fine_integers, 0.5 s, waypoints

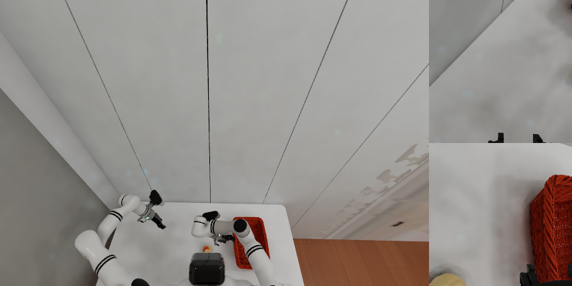R 295 -111 116, 5 -49 -87, -3 -87 48, 51. L 370 279 184, 5 -21 -98, -82 -57 9, 45. Camera -59 -17 1320, 69 -1 -73, -1 -100 1
29546,-11103,11585,26336,-220,708,5080,37039,27887,18404,26348,-13573,2124,4452

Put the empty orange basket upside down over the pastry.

29762,-12551,11392,25897,-27,682,5036,37043,27909,18407,26346,-13586,2123,4500
